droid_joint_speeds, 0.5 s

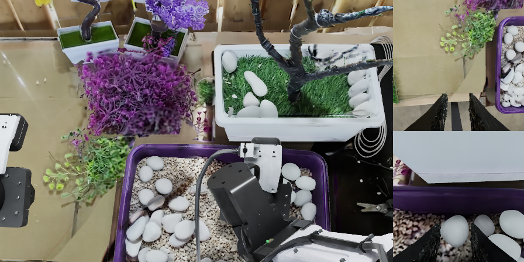R joints 36 99 32 19 29 28, 337 -85 21, 76 -6 -65, -6 -100 1, 35. L joints 7 67 58 -61 10 9, 251 234 169, 36 -12 -93, -8 -99 10, 26. Camera 36 6 762, 46 0 -89, 0 -100 0

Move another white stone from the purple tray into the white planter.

[0.01, 0.01, -0.01, 0.00, 0.02, 0.03, 0.63, 0.00, 0.00, 0.00, 0.00, 0.00, 0.00, 0.72]
